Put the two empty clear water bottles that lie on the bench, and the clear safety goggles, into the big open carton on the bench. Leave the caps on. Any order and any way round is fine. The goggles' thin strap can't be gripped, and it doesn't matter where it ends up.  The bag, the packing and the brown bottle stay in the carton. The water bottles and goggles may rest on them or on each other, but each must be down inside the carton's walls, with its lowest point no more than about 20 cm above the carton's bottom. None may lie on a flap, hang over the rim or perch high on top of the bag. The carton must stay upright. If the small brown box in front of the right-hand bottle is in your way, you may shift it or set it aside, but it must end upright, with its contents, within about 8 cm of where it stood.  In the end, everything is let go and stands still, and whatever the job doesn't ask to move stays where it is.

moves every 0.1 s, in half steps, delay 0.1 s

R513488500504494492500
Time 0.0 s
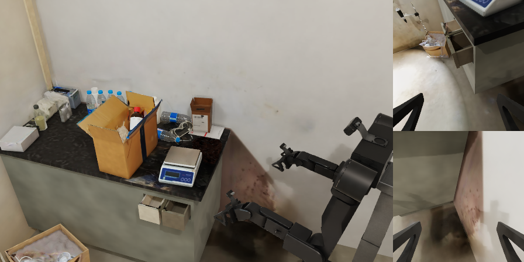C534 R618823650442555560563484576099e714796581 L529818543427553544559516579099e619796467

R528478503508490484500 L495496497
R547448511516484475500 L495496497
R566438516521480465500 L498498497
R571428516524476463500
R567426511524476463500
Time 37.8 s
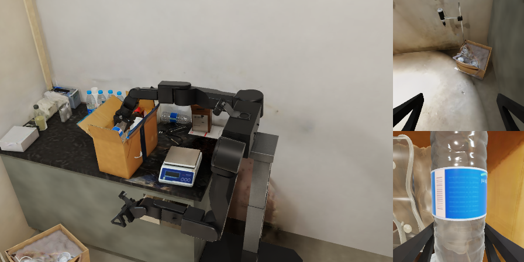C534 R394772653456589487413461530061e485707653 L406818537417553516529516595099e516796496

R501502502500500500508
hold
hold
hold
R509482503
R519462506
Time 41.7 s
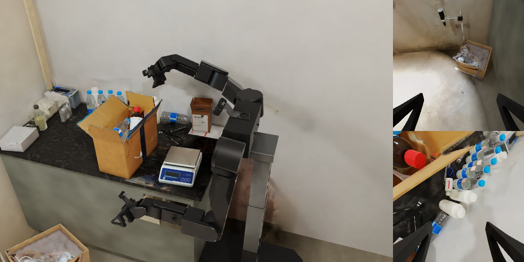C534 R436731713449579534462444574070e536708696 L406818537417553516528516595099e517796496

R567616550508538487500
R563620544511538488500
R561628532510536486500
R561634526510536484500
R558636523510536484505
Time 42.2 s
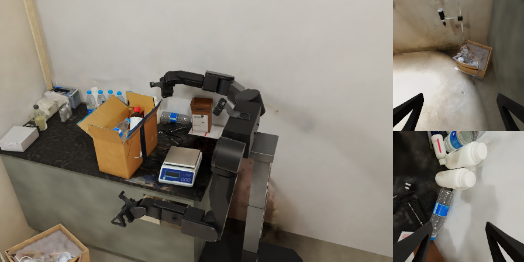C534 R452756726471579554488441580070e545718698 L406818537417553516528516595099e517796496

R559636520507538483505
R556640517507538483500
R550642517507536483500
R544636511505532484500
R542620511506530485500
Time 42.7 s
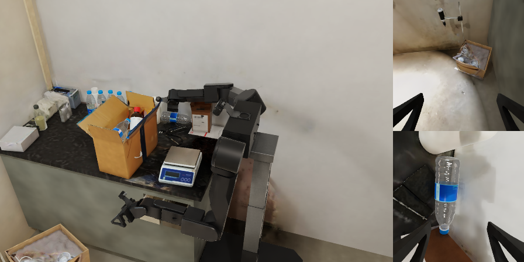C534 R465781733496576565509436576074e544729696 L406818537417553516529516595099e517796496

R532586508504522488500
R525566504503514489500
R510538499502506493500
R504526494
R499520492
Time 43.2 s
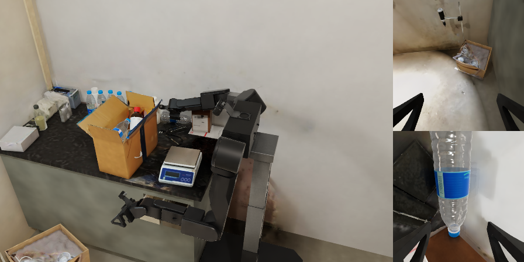C534 R472797736512574566518433572074e540736693 L406818537417553516529516595099e517796496

R499520492
R499520492
R499520492
R499516492
R501508496
hold
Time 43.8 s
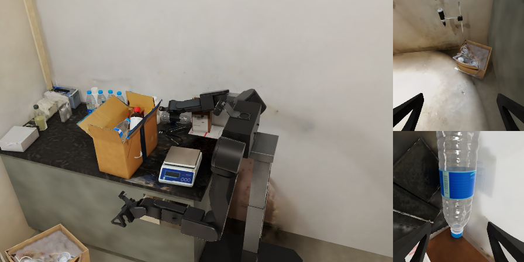C534 R471799735513574566516433572074e538737692 L406818537417553516529516595099e517796496

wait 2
R497518518496500501500
R495536535490498501500
R503548547492502501500
R509544552496506501500
R509532541498506501500
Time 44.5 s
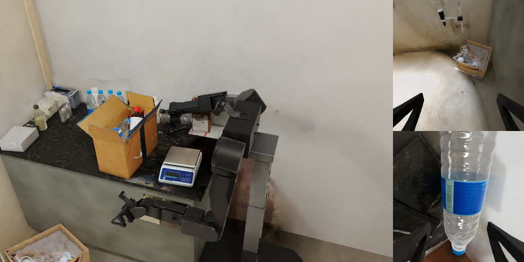C534 R472808741512576564514435575074e535739690 L406818537417553516529516595099e517796496

R505518528499506503500
R499510522
R496508518
R495502510499502503495
R493494504499502503495
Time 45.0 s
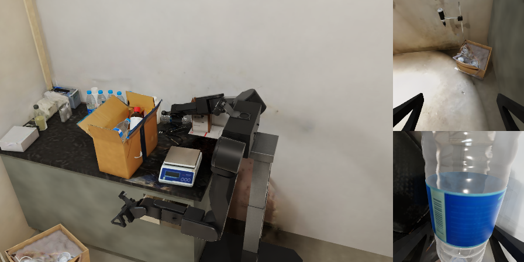C534 R474814747513576564515435575074e531741688 L406818537417553516529516595099e517796496

R491490503499502503491
R490490501499500503491
R487490500499500504491
R487490498499500504491
R489492499499500503491
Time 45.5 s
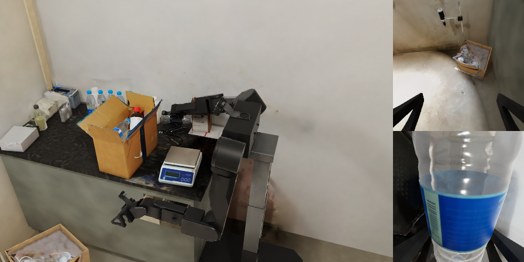C534 R474815748514576563515435575061e530741688 L406818537417553516529516595099e517796496

R491494499499500503491
R495498497498500501495
R499502498500500500495
R500500500500500500495
R500500500500500500506
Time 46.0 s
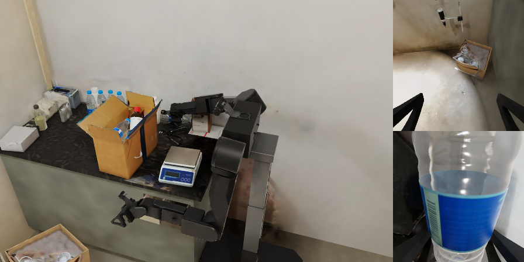C534 R473814747513577563516436575060e530741688 L406818537417553516529516595099e517796496

hold
R500486487
R502472474
R496462461
R507456470
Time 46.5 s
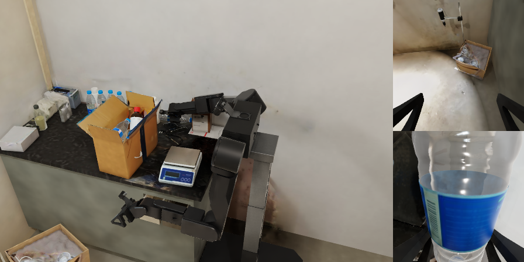C534 R471810743513577563516436575060e531740689 L406818537417553516529516595099e517796496

R506458462
R499458454
R494456451499494504500
R493454454500494506500
R493438452502486512500
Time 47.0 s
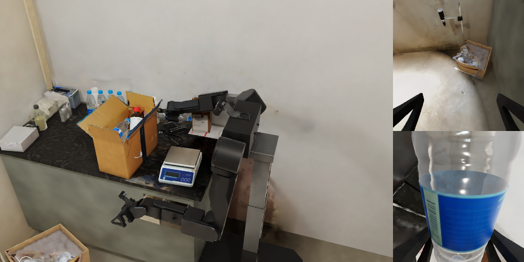C534 R469801732512577562516437576060e537738691 L406818537417553516529516595099e517796496

R484424444501478521500
R477406444496470527500
R475394449493466530500
R473380469489464531500e557440527
R473372488487466532500e554436524
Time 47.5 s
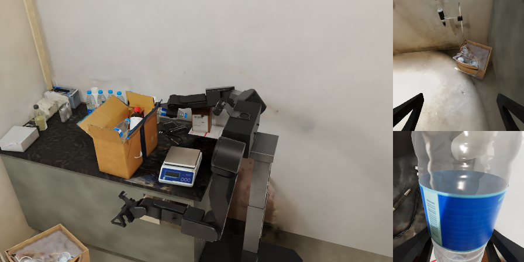C534 R462783715483581556509445583060e547732696 L406818537417553516529516595099e517796496

R470352518494474527500
R471354527494478519500
R466352539496484514500
R470352556499492511500
R458366537501488504500
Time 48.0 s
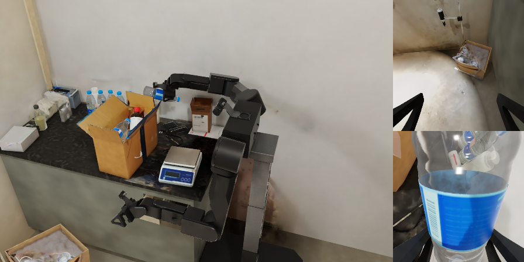C534 R452750715457580541494452588060e550719699 L406818537417553517529516595099e516796496

R441380507502480499500
R415410453502468493500
R410434427504462488500
R410466408506460485500
R415480404505462484500e409450461
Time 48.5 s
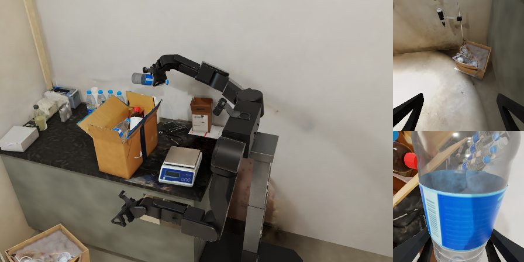C534 R435726707452581532468449580060e534707695 L406818538417553517529516594099e516796496

R422496400504460482500e413448453
R425500403508462480500
R430518397508464478500
R431534394509464476500
R445558398508468472500
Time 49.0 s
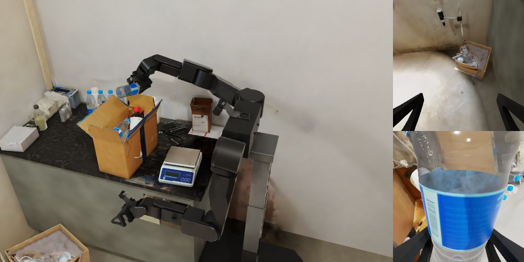C534 R416726679457588520432454557060e511697682 L406818538417553517529516594099e516796496

R457572409509474470500e414480413
R478598423510480467500e429496420
R492610439514486466500
R501614445510488467500
R504622448510490467500
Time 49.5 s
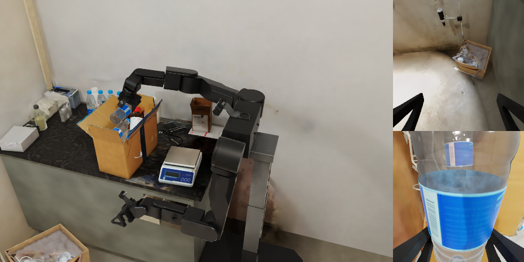C534 R408744655475595519411470534060e492695663 L406818538417553517529516594099e516796496

R504604463508494474500
R503576482507498483500
R503552501503502489500
R504544507503506491500
R504546507504506492500
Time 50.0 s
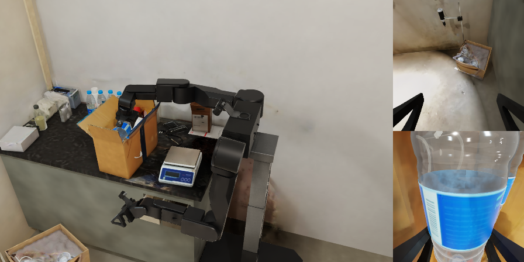C534 R408762646489597522405483527060e483701648 L406818537417553516529516595099e516796496

R505548503502502493500
R506534504500502494500e491504480
R505518509e496500489
R504508511
R505506509
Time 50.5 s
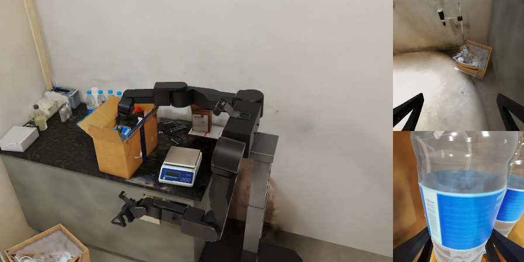C534 R408768645493597523405486528060e480703643 L406818537417553516529516595099e516796496

R504506505
R503506503
R502504506
R501502504
R501502504
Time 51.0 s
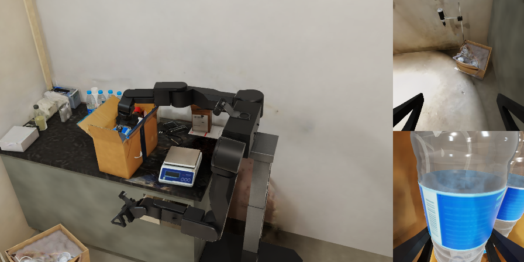C534 R408768646493597523405486529060e480703643 L406818537417553516529516595099e516796496

R501502504
hold
R501502502502500499514
R501502502502500499511
R501502502500500500507
hold
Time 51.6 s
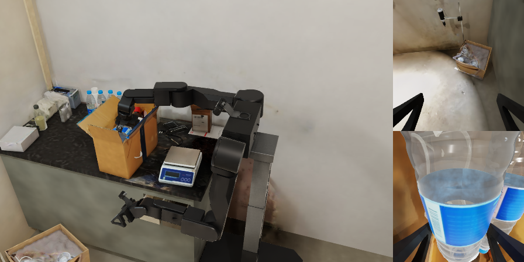C534 R408768646493597523405486529070e480703643 L406818537417553516529516595099e516796496

hold
hold
R503478495
R503456491
R497434486493498511500
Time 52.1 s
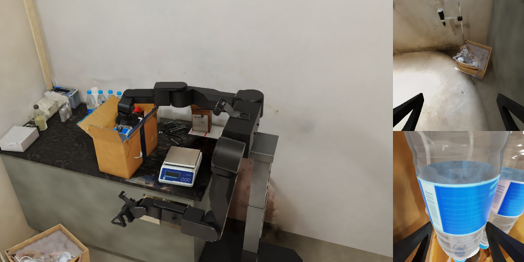C534 R409767646495597525405488529070e481702645 L406818537417553516529516595099e516796496

R494422500495500516500
R489392518490498528500e543442572
R484374522487498538500e552434575
R490372528492496539500
R492386526490498535500
